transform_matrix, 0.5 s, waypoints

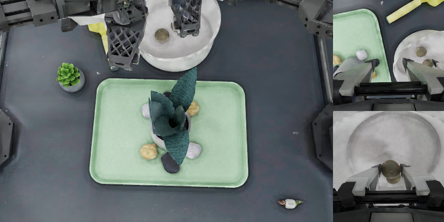R 301 -42 41, -4 9 -100, -98 -19 3, 38. L 179 65 144, 1 -1 -100, 98 -18 1, 54. Camera -152 1 791, 28 -1 -96, -1 -100 1
right matrix: 0.188 -0.981 -0.045 0.301 -0.977 -0.191 0.089 -0.042 -0.096 0.027 -0.995 0.041; gripper: 0.038
left matrix: 0.181 0.984 0.010 0.179 0.984 -0.181 -0.005 0.065 -0.003 0.011 -1.000 0.144; gripper: 0.054

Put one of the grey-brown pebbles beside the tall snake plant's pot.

right matrix: 0.183 -0.982 -0.046 0.251 -0.967 -0.188 0.172 -0.059 -0.178 0.013 -0.984 0.115; gripper: 0.020
left matrix: 0.185 0.983 0.005 0.206 0.983 -0.185 0.006 0.046 0.006 0.004 -1.000 0.134
